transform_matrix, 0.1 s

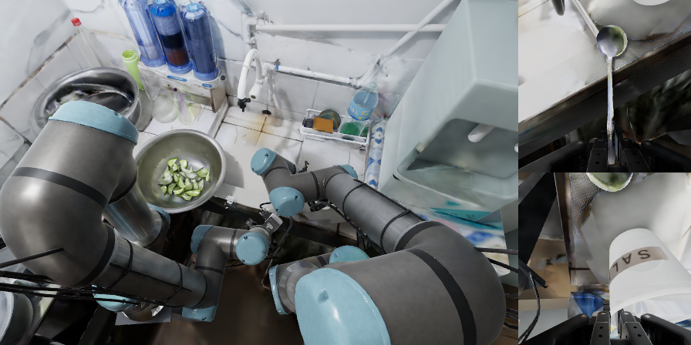R 238 -304 111, -9 -74 -67, 97 -21 10, 10. L 180 -81 -6, 42 -13 -90, -69 -68 -23, 12. Camera -131 -43 930, 51 -4 -86, -6 -100 1
right matrix: 0.217 0.972 -0.094 0.238 0.641 -0.215 -0.737 -0.304 -0.736 0.099 -0.669 0.111; gripper: 0.010
left matrix: 0.581 -0.695 0.424 0.180 -0.720 -0.682 -0.132 -0.081 0.381 -0.228 -0.896 -0.006; gripper: 0.012

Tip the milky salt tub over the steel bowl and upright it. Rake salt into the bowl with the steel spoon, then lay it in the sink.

right matrix: 0.349 0.908 -0.230 0.243 0.644 -0.411 -0.646 -0.274 -0.681 0.077 -0.728 0.142; gripper: 0.000
left matrix: 0.643 -0.649 0.406 0.177 -0.675 -0.731 -0.100 -0.072 0.362 -0.210 -0.908 0.026; gripper: 0.000
